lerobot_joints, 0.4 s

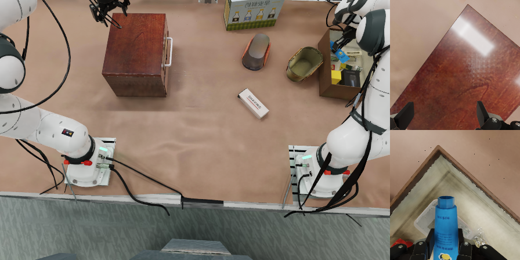R joints 11 33 -27 -110 22 138 -63, 598 -686 64, 0 0 -100, 55 -83 -1, 36. L joints -16 -8 0 -120 -2 110 -54, 488 382 331, 0 0 -100, 63 -77 0, 88. Camera -248 27 1080, 34 2 -94, 4 -100 0
{"right_j1.pos": 10.8, "right_j2.pos": 32.5, "right_j3.pos": -27.0, "right_j4.pos": -110.1, "right_j5.pos": 21.8, "right_j6.pos": 137.6, "right_j7.pos": -62.6, "right_grip.pos": 41, "left_j1.pos": -15.5, "left_j2.pos": -8.0, "left_j3.pos": 0.2, "left_j4.pos": -119.8, "left_j5.pos": -1.7, "left_j6.pos": 109.7, "left_j7.pos": -54.1, "left_grip.pos": 99}

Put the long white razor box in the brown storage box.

{"right_j1.pos": 11.1, "right_j2.pos": 32.2, "right_j3.pos": -27.2, "right_j4.pos": -110.8, "right_j5.pos": 21.3, "right_j6.pos": 138.1, "right_j7.pos": -62.3, "right_grip.pos": 56, "left_j1.pos": -15.5, "left_j2.pos": -8.0, "left_j3.pos": 0.2, "left_j4.pos": -119.8, "left_j5.pos": -1.7, "left_j6.pos": 109.7, "left_j7.pos": -54.1, "left_grip.pos": 100}
